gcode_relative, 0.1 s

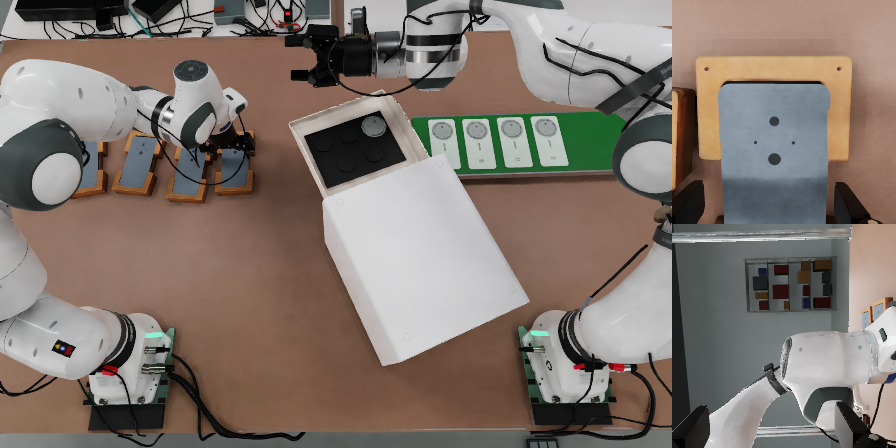R 525 111 400, -1 100 0, -1 0 -100, 89. L 510 316 37, -1 0 -100, 4 -100 0, 89. Camera -76 3 1047, 35 2 -94, -1 -100 -2

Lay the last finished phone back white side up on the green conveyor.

T1 G91 G1 X0.0 Y0.0 Z0.0 A0.0 B0.0 C0.0 S89.4
T2 G91 G1 X0.0 Y0.0 Z-0.7
